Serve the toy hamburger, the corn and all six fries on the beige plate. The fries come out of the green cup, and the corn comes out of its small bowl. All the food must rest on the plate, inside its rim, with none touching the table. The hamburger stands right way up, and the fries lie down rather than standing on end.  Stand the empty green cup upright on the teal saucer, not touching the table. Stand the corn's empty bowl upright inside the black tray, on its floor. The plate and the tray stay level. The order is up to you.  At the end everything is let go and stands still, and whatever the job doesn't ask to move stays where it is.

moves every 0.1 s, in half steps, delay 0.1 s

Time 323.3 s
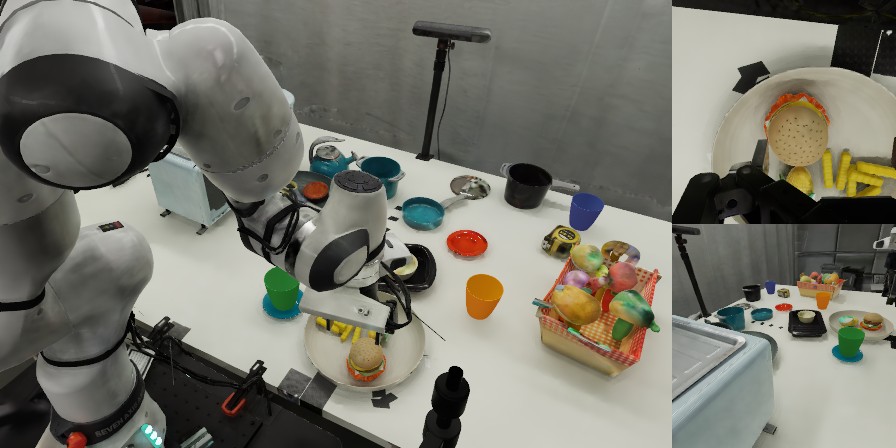C540 R506692398500600500406500534087e447542348

done
